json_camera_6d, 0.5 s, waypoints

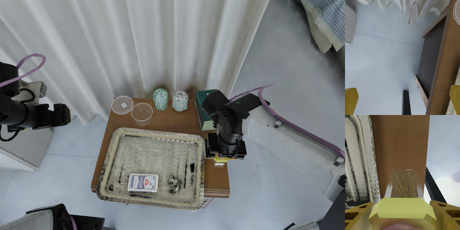R 153 129 619, 2 57 82, 100 3 -4, 53. L -375 15 585, -8 14 99, 98 -15 10, 93. Camera 697, 0 -53 -85
{"right": {"position": [0.153, 0.129, 0.619], "rotation": [0.046, -0.821, 0.569, 0.999, 0.028, -0.041], "gripper": 0.053}, "left": {"position": [-0.375, 0.015, 0.585], "rotation": [-0.159, -0.980, 0.123, 0.984, -0.147, 0.099], "gripper": 0.093}}

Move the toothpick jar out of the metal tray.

{"right": {"position": [0.160, 0.141, 0.642], "rotation": [0.035, -0.841, 0.540, 0.999, 0.032, -0.016], "gripper": 0.048}, "left": {"position": [-0.375, 0.015, 0.585], "rotation": [-0.159, -0.980, 0.123, 0.984, -0.148, 0.099], "gripper": 0.094}}
